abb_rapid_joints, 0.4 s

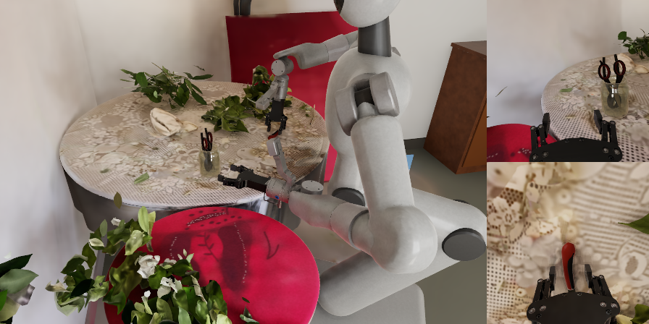R joints 48 78 -67 -109 13 39 62, 338 -314 35, 4 17 -99, 97 -24 0, 46. L joints 27 46 39 -120 -8 -18 45, 350 167 116, 99 -14 2, -13 -98 -12, 70. Camera -2 1017 732, 29 -80 -53, -94 -34 0
T_ROB_R: MoveAbsJ [48.5,78.3,-67.4,-108.9,13.3,38.9,61.7], vmax, fine, tool0;
T_ROB_R: g_MoveTo 45.6;
T_ROB_L: MoveAbsJ [26.6,46.5,38.9,-119.6,-7.8,-17.6,44.7], vmax, fine, tool0;
T_ROB_L: g_MoveTo 70.2;

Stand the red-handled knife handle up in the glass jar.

T_ROB_R: MoveAbsJ [46.9,76.7,-68.5,-107.4,12.9,37.7,59.7], vmax, fine, tool0;
T_ROB_R: g_MoveTo 0.4;
T_ROB_L: g_MoveTo 70.6;
